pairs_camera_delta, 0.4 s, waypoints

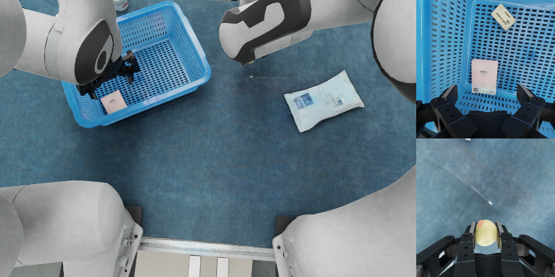R 111 -222 852, 0 30 95, -80 58 -18, 26. L -237 -124 777, -13 37 92, 84 -45 30, 85. Camera 804, 0 -30 -95

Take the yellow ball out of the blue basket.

R: position x=-4 y=-1 z=+28 rotation rx=+0.4 ry=-0.3 rz=+0.5 grip=-26 | L: position x=-3 y=+11 z=+13 rotation rx=-0.2 ry=-0.4 rz=+0.1 grip=+1
